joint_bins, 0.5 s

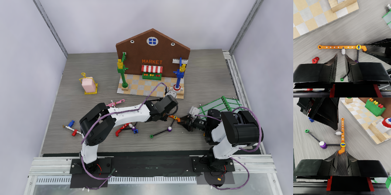R joints 2 91 2 61 -55 -25, 231 -166 19, 48 83 -28, 87 -49 1, 24. L joints -61 111 75 -20 -20 -25, 262 -68 52, 55 -29 -79, -48 -88 -1, 24. Camera -162 7 966, 50 1 -87, -1 -100 -2

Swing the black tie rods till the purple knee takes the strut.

128 128 128 128 128 128 0 105 129 113 162 101 120 39
